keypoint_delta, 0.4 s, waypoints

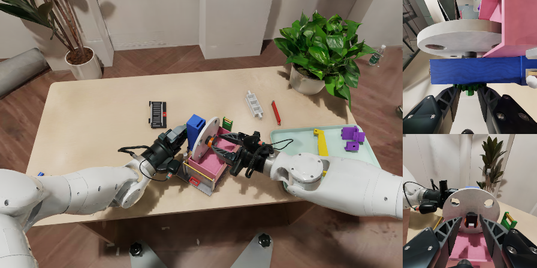R 55 668 388, -81 28 52, 54 -3 84, 35. L -50 686 451, 67 0 74, -1 100 1, 27. Camera 816, 0 85 53, 100 0 0

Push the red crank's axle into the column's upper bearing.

R544474492509534486503530489 L466495470499505500499496501
